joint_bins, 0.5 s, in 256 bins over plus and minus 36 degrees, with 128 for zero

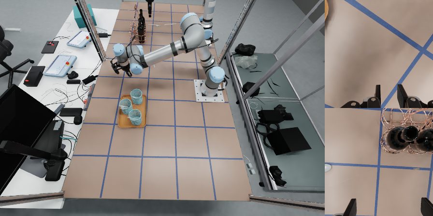R joints 91 -84 85 -95 -93 -4, 556 -245 325, 3 -4 -100, 7 -100 4, 88. L joints -81 -124 -78 -70 81 -24, 710 312 111, -4 -17 -98, 54 -83 12, 27. Camera 449 1137 1026, -3 -49 -87, -100 -1 4

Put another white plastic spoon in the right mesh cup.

128 128 128 128 128 128 255 95 100 155 88 107 107 76
